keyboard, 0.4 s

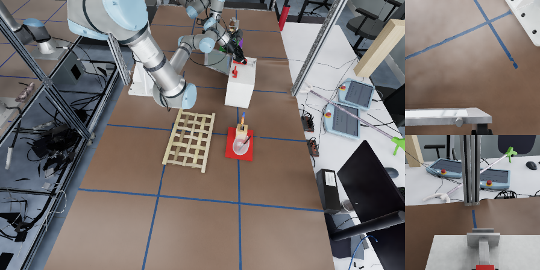R 274 795 1118, 74 66 -15, -20 0 -98, 21. L 51 826 1333, -19 97 -18, -84 -7 54, 14. Camera 1014, 1 82 57, 100 -1 0

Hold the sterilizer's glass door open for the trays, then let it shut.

R> d1 z18 L> x14
